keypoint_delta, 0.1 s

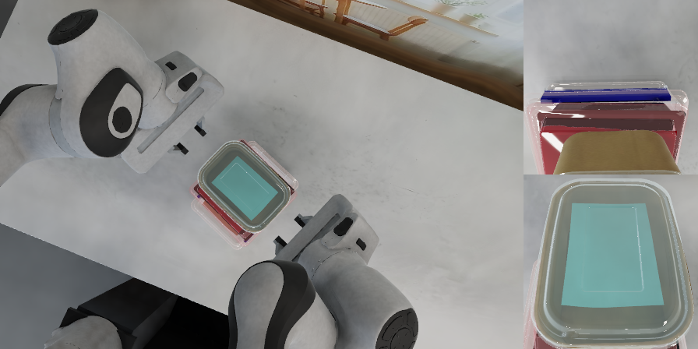R 47 715 -35, -37 85 38, 69 -2 72, 38. L -128 722 128, 36 87 -34, 70 -1 72, 36. Camera 973, 0 100 9, 100 0 0

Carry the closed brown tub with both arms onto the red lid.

R514504479494499490499502498 L485501515509494495502494489
